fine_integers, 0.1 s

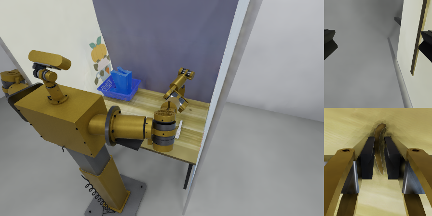R 675 -360 17, 16 4 -99, 27 -96 1, 12. L 344 487 164, -2 0 -100, 0 -100 0, 91. Camera -390 -581 995, 68 24 -69, 33 -94 0
67466,-35985,1714,-30867,-4255,-2628,1192,34431,48657,16432,31413,25,-365,9100

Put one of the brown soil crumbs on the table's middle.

67454,-36000,2892,-30842,-4370,-2627,104,34433,48642,16432,31411,21,-364,9100
